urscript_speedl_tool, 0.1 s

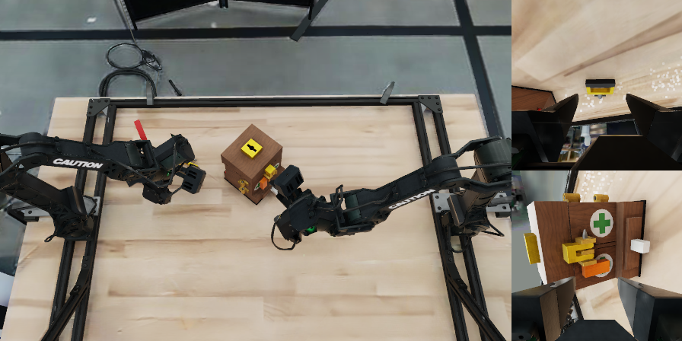R 42 918 373, -63 50 59, 35 87 -35, 44. L -205 978 464, 23 87 44, -90 1 44, 73. Camera 1022, -1 91 42, 100 1 0

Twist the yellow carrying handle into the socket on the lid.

speedl(in_tool([0.000, 0.000, 0.000, 0.00, 0.00, 0.00]), a=5) # right
rq_move(114) # right
speedl(in_tool([0.001, -0.001, 0.046, -0.03, 0.00, -0.02]), a=5) # left
rq_move(16) # left
